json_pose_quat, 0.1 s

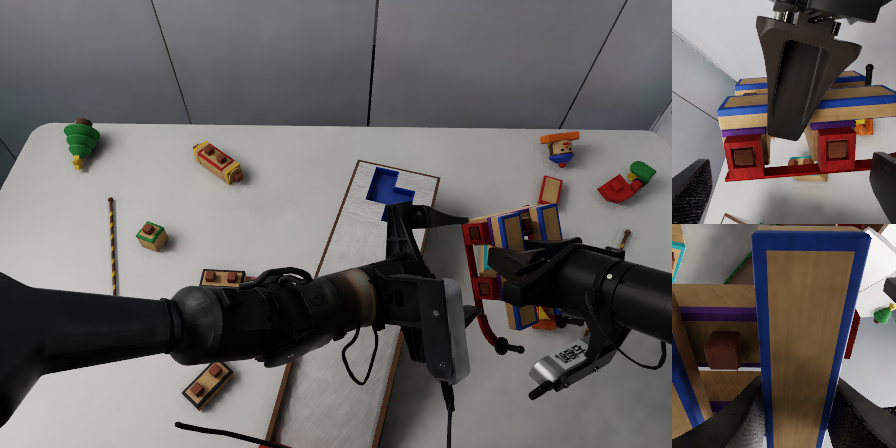R 258 -188 197, 65 52 -56, -44 85 29, 31. L 244 -129 198, 45 -84 -32, -78 -19 -60, 93. Camera -35 5 665, 58 1 -81, 1 -100 0
{"right": {"position": [0.258, -0.188, 0.197], "rotation": [0.411, -0.142, 0.871, 0.231], "gripper": 0.031}, "left": {"position": [0.244, -0.129, 0.198], "rotation": [0.115, 0.514, -0.627, 0.574], "gripper": 0.093}}

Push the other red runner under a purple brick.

{"right": {"position": [0.257, -0.186, 0.198], "rotation": [0.411, -0.142, 0.870, 0.232], "gripper": 0.018}, "left": {"position": [0.235, -0.112, 0.200], "rotation": [0.114, 0.513, -0.629, 0.573], "gripper": 0.094}}
